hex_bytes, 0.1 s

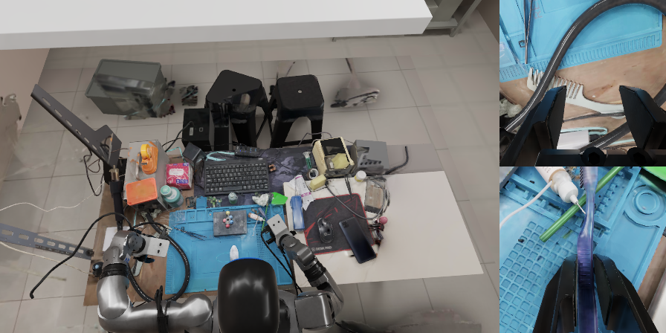R 72 1031 233, -35 78 53, 84 1 55, 13. L -327 923 140, 17 99 -3, -14 -1 -99, 47. Camera 1045, -1 90 44, 100 2 0

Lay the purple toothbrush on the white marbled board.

83E7FE7A48007F5801FFF8008008008008008006C2
